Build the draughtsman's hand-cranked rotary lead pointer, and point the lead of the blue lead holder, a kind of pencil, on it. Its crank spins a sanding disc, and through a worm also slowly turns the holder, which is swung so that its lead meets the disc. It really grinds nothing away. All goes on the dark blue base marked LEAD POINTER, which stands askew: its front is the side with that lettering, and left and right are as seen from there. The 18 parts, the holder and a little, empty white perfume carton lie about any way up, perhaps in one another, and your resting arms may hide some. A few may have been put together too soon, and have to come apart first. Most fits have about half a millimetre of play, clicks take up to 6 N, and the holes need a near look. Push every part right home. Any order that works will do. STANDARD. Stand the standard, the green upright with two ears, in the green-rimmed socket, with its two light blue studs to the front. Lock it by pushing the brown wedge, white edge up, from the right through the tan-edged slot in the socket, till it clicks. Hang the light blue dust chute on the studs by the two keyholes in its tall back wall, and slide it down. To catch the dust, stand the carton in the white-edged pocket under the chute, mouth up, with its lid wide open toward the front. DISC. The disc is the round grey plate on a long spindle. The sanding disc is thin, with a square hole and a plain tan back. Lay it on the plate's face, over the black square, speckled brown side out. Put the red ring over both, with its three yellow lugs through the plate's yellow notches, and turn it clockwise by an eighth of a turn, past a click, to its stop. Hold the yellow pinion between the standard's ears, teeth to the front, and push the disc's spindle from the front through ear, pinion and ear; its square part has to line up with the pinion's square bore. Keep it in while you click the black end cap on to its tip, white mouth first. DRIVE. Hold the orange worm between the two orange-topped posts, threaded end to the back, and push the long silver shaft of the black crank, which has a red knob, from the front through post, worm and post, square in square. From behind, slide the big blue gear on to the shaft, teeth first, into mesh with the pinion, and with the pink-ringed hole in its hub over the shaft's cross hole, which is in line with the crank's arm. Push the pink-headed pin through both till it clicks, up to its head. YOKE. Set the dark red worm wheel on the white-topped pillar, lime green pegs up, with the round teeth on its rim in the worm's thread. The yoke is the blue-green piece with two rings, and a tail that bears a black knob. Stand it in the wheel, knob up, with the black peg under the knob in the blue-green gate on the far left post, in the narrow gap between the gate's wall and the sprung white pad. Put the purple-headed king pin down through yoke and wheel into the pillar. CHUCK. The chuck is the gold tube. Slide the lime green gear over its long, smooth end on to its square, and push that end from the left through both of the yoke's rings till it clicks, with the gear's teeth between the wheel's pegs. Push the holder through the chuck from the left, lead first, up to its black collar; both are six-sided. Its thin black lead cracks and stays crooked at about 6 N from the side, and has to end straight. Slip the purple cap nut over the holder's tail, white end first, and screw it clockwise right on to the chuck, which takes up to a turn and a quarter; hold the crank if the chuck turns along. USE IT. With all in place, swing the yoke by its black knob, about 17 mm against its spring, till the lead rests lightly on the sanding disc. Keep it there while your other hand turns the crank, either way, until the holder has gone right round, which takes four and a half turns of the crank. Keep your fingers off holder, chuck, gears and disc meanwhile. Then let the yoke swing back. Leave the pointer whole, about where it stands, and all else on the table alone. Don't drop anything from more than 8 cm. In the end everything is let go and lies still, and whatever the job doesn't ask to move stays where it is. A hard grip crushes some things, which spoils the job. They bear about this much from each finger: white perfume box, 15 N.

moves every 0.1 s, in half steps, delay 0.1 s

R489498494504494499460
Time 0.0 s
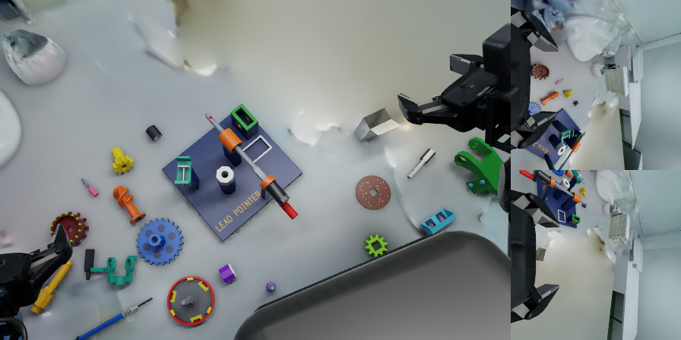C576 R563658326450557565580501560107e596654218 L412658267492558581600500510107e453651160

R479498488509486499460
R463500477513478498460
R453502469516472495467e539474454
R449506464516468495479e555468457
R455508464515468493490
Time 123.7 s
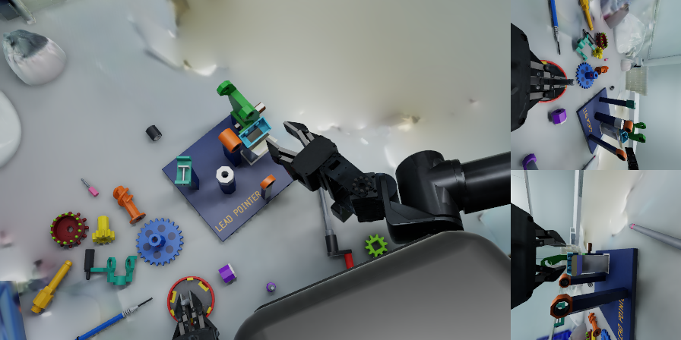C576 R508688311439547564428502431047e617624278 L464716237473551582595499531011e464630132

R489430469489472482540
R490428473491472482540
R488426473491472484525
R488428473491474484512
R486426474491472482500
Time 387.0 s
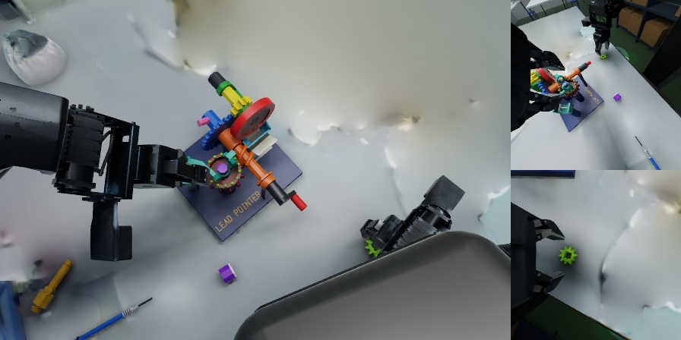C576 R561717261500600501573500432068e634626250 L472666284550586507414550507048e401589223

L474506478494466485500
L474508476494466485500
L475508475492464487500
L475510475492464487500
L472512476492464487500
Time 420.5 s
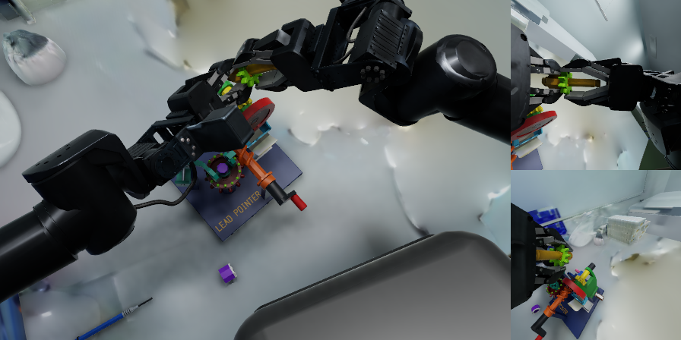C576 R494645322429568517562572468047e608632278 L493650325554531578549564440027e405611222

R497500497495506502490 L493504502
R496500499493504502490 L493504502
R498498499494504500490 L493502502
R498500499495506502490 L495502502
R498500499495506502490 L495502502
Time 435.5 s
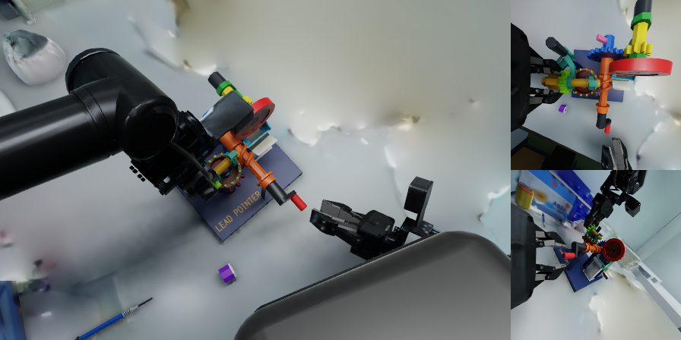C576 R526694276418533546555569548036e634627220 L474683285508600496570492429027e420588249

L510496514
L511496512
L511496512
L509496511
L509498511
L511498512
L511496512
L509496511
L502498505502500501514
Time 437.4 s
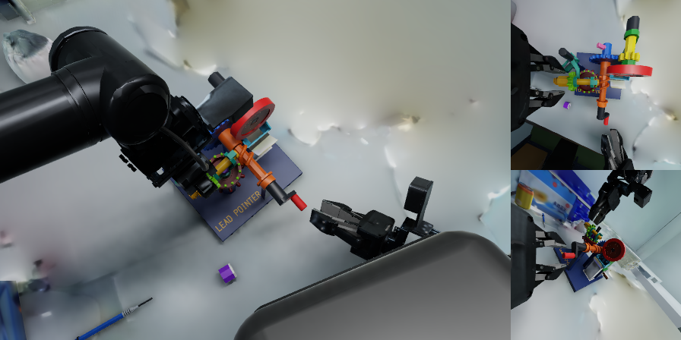C576 R526694276418533546555569548036e634627220 L474673285509600496569491429036e420582248

L490494499
L494504494
L496502494
L496502494
L496502494
L496502494
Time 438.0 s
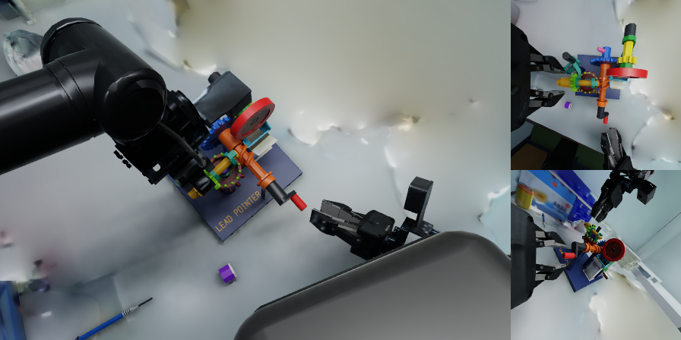C576 R526694276418533546555569548036e634627220 L473671285508600496569491429036e420578248

L497500497
hold
hold
hold
L484510484499502502489
L469518466499502502489
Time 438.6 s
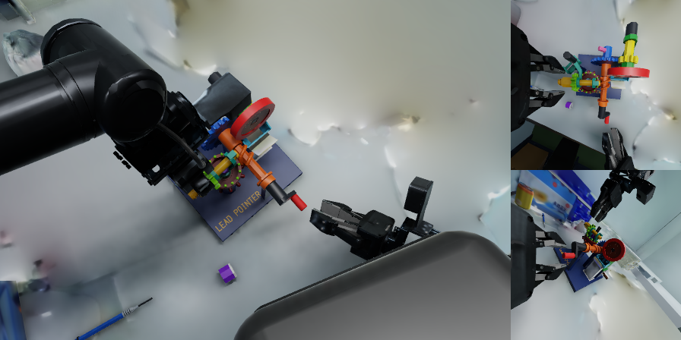C576 R526694276418533546555569548036e634627220 L472671284508600496569492428035e419578247

L459528452499504502493
L455532451501504503500
L457532447500504500500
L474520466
L476520466500502500500e481500475
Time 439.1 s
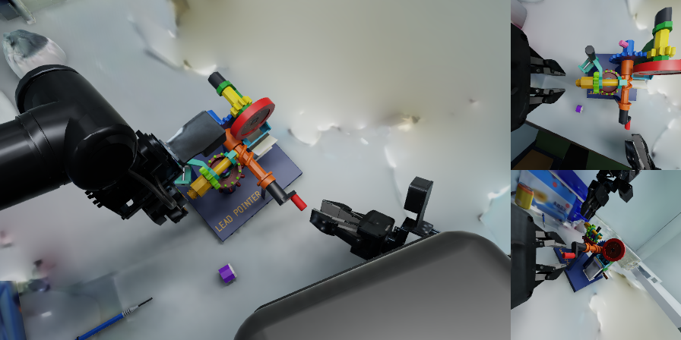C576 R526694276418533546555569548036e634627220 L462677274505600496567494426027e410581239

L465526461501504503500e474500466
L452530448501504504500
L473518468
L476520464498502499500
L465526461502504501500
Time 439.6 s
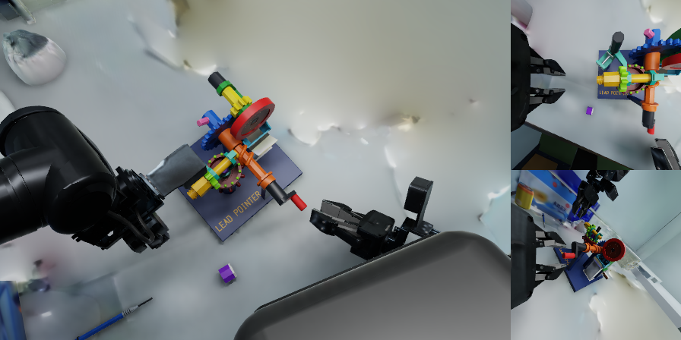C576 R526694276418533546555569548036e634627220 L453683265503600498564496423027e404583229

L457532445500504500500
L477520463
L476520464500502500500
L465526461501504503500
L456532443499504502500
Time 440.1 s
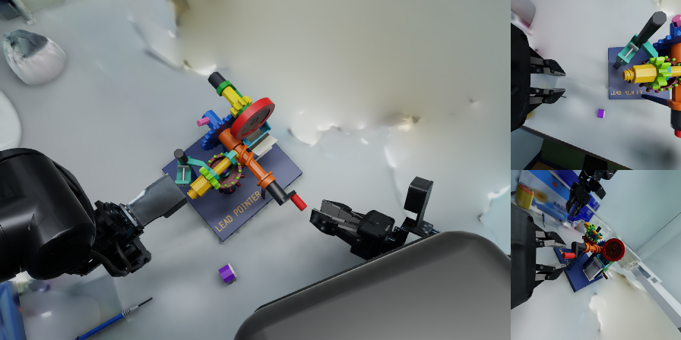C576 R526694276418533546555569548036e634627220 L443689255501600499561498421027e398585218

L476520464
L477520463
L465526461502504501500
L455532445499504502500
L476518464
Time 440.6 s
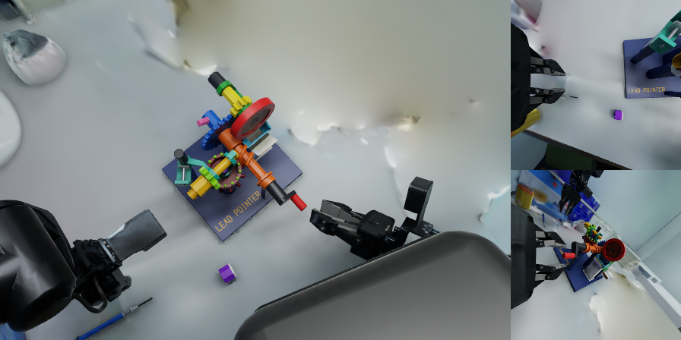C576 R526694276418533546555569548036e634627220 L435695246500600500559500419027e395587207

L474518466500502500500
L462524462
L457532441499502502500
L476518464
L476518464498502499500
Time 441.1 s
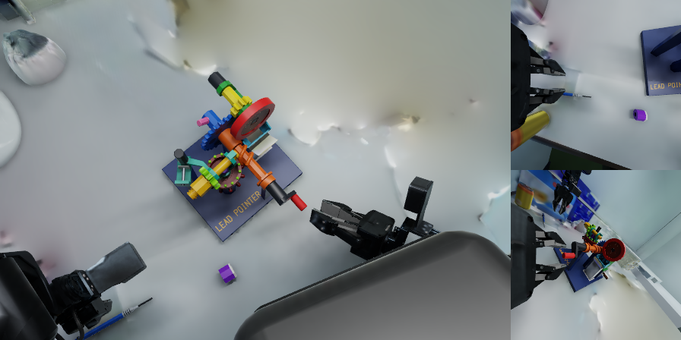C576 R526694276418533546555569548036e634627220 L426702235499600500556501417027e393588192

L464524462502504501500
L456532443499502502500
L472520463
L471520467499500502500e507514448
L460526463501504503500
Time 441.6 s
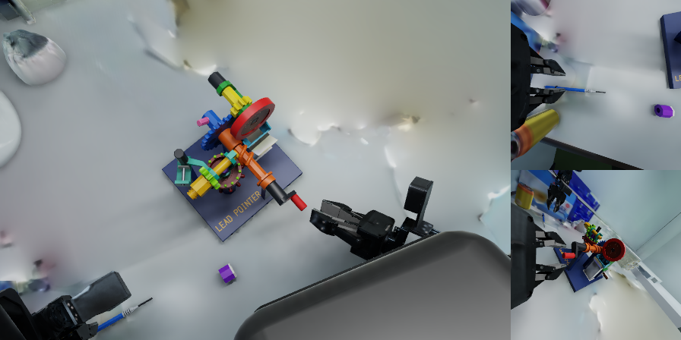C576 R526694276418533546555569548036e634627220 L418706227497600501553503415027e394589181

L460532444499500502500
L474522459
L479518470500500500500
L475516475
L477516469498500499500
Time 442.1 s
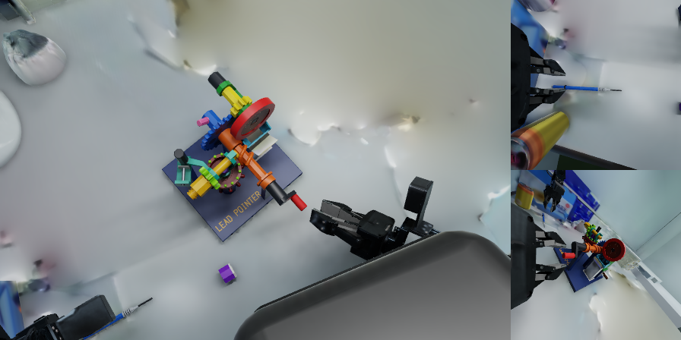C576 R526694276418533546555569548036e634627220 L410712219496600503551505414027e397592169

L481514476
L485512482499500502500
L486508485
L489506488
L491506489500502500500
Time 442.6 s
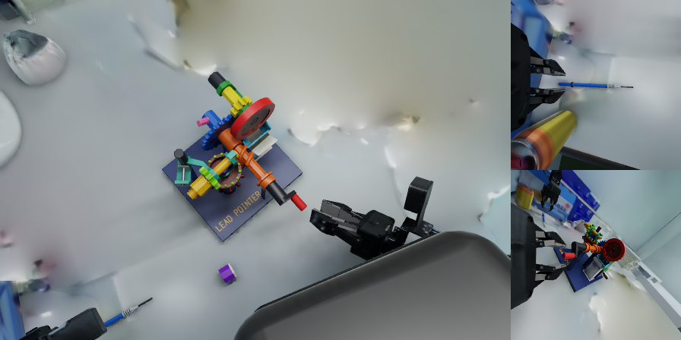C576 R526694276418533546555569548036e634627220 L406714215496600503550504414027e398593164

L491506490
L491506490
L490506492
L493504496
L495502496
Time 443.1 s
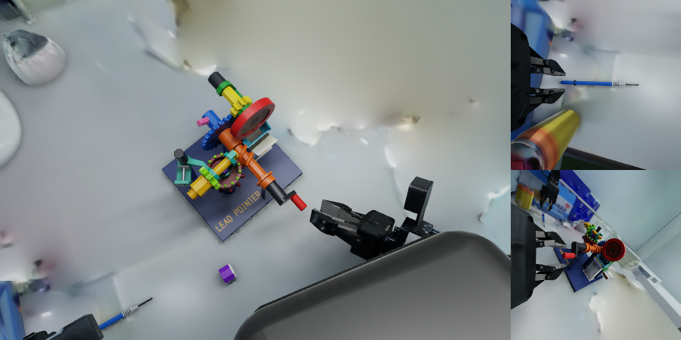C576 R526694276418533546555569548036e634627220 L405716213496600503549504413027e399593162

hold
hold
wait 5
L499504502
L499508502498500499500
L502510501496500501500
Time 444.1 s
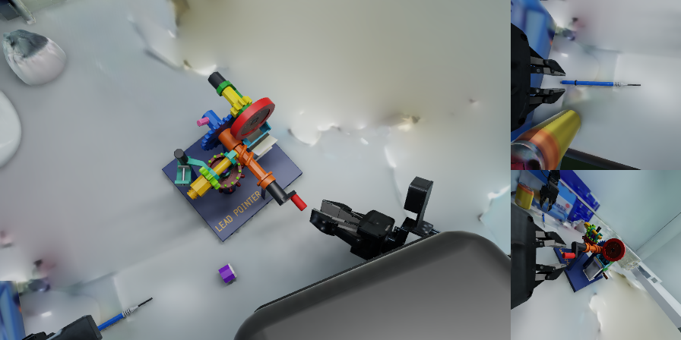C576 R526694276418533546555569548036e634627220 L404717212496600502550504413027e399593164

L501510503
L501510503496502499500
L501512503
L501512504496502499500
L502512501
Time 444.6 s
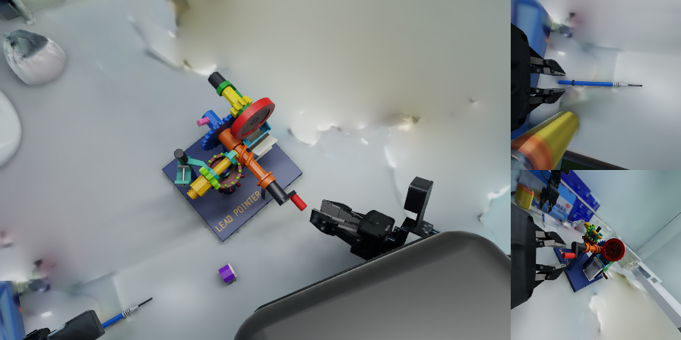C576 R526694276418533546555569548036e634627220 L405719213497600500550502413027e396592170

L500512500
L501512498
L501512498
L500510500
L500510500
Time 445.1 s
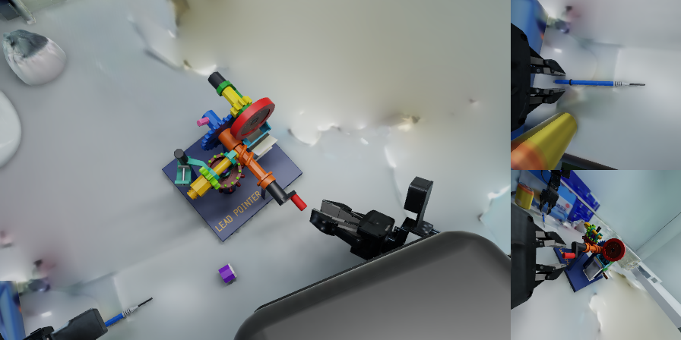C576 R526694276418533546555569548036e634627220 L405722213497600499550500413027e395592177

L500510500
L500512500
L500512500
L500512500
L500510500
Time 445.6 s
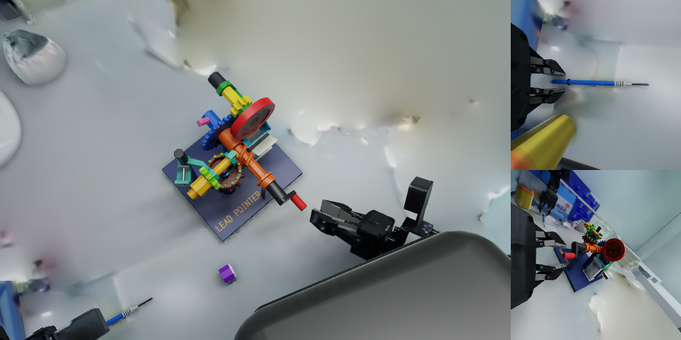C576 R526694276418533546555569548036e634627220 L405725213497600499550500413027e394593180

L499506502
hold
hold
hold
hold
L502500501499500502473
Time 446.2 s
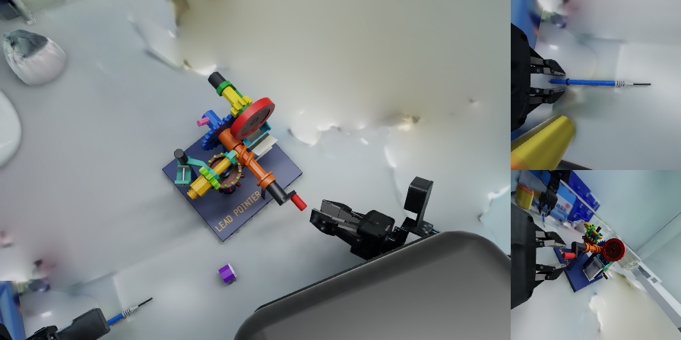C576 R526694276418533546555569548036e634627220 L404726213497600499549500413027e394593182

L500500500499500502473
L502500501500500500485
L502500501500500500491
L501500498500500500491
L501500498500500500491
